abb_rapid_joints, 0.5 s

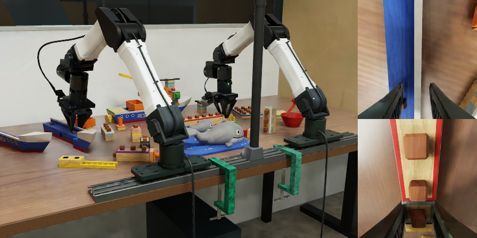R joints 6 130 99 -60 0 -83, 423 -205 31, -2 -2 -100, 100 0 -2, 31. L joints 15 126 95 -44 0 0, 462 383 48, 25 7 -97, 27 -96 0, 32. Camera -784 651 379, 86 -46 -24, -47 -88 0
T_ROB_R: MoveAbsJ [5.7,130.4,99.5,-60.5,0.3,-83.5], vmax, fine, tool0;
T_ROB_R: g_MoveTo 31.0;
T_ROB_L: MoveAbsJ [14.7,126.3,95.3,-43.8,0.0,-0.4], vmax, fine, tool0;
T_ROB_L: g_MoveTo 31.8;

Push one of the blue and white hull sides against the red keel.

T_ROB_R: MoveAbsJ [5.8,130.2,99.1,-59.9,0.3,-83.4], vmax, fine, tool0;
T_ROB_R: g_MoveTo 53.8;
T_ROB_L: g_MoveTo 0.0;
